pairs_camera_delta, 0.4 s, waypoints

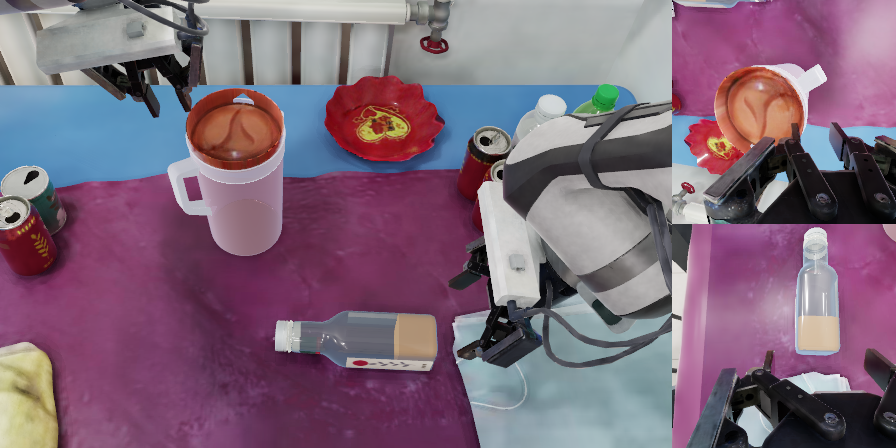R 144 115 824, -55 49 68, -2 -82 57, 88. L -196 -143 820, 17 56 81, -98 15 9, 36. Camera 849, 4 -58 -81

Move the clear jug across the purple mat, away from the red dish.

R: position x=-14 y=+1 z=+19 rotation rx=-1.1 ry=+0.7 rz=+2.8 | L: position x=+4 y=-2 z=-2 rotation rx=-0.4 ry=+0.3 rz=-0.7 grip=+1
